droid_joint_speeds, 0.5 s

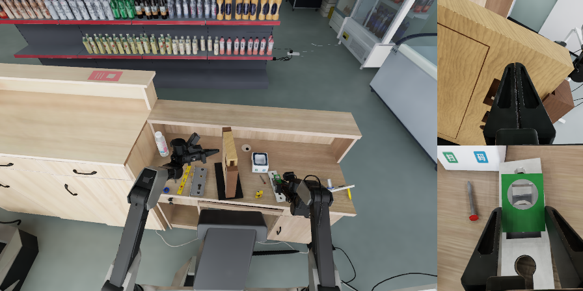R joints -2 147 -53 -72 13 1, 509 -315 54, 86 19 -48, 14 -98 -14, 35. L joints -18 139 -97 -42 -53 -16, 514 25 308, 31 -95 -2, -87 -29 40, 0. Camera -59 5 1013, 65 1 -76, 1 -100 0

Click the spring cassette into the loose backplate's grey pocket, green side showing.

[0.00, 0.05, -0.06, 0.04, 0.01, -0.01, 1.00, 0.00, 0.00, 0.00, 0.00, 0.00, 0.00, 1.00]
